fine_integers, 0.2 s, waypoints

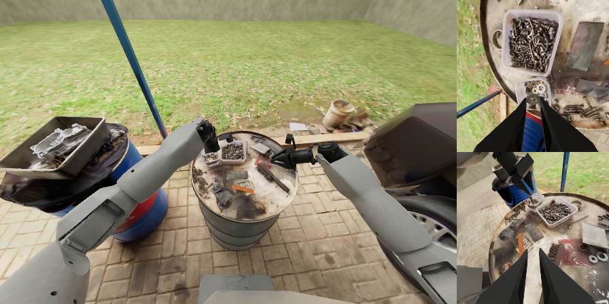R 572 -146 172, 24 82 -51, 88 -41 -25, 19. L 671 129 131, 32 -13 -94, -93 -21 -29, 23. Base. Head 0 50. Camera 159 59 720, 64 0 -77, 0 -100 0
57168,-14611,17236,-19814,-10724,-8935,1947,67078,12863,13061,-23043,19102,-5152,2315,0,0,0,0,8739

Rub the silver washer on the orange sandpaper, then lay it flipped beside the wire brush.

56968,-12361,16652,-19820,-10806,-8875,1984,65985,11751,13434,-22614,18665,-6638,0,-11,0,7,0,8739
